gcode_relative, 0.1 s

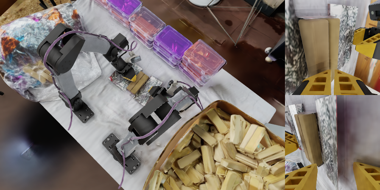R 305 -69 30, -10 75 -66, 7 -65 -75, 46. L 287 53 48, 8 -81 -58, 8 -57 82, 0. Camera 98 -202 893, 19 19 -96, 71 -71 0

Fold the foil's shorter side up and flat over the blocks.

T1 G91 G1 X-0.2 Y4.2 Z0.1 A0.0 B0.0 C0.0 S47.0
T2 G91 G1 X-0.3 Y-0.2 Z-1.9
